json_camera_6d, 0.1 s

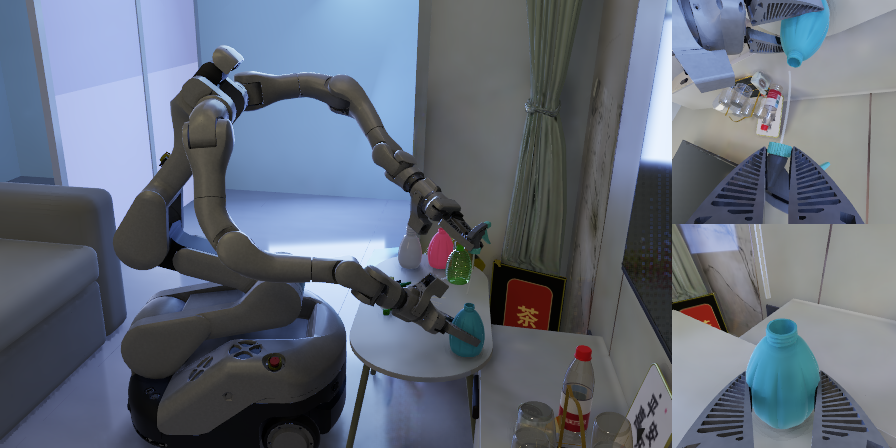R 346 290 1675, 78 43 46, 33 34 -88, 87. L 353 54 1614, 50 64 -58, 74 3 67, 30. Base. Camera 901, 0 -94 -34
{"right": {"position": [0.346, 0.290, 1.675], "rotation": [0.534, -0.837, -0.120, 0.332, 0.339, -0.880], "gripper": 0.087}, "left": {"position": [0.353, 0.054, 1.614], "rotation": [-0.444, 0.771, 0.457, 0.741, 0.029, 0.671], "gripper": 0.030}, "base": [0.000, 0.000, 0.000]}

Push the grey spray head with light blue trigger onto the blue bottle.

{"right": {"position": [0.346, 0.290, 1.674], "rotation": [0.534, -0.837, -0.120, 0.332, 0.338, -0.881], "gripper": 0.072}, "left": {"position": [0.353, 0.058, 1.608], "rotation": [-0.412, 0.772, 0.485, 0.761, -0.002, 0.649], "gripper": 0.012}, "base": [0.000, 0.000, 0.001]}
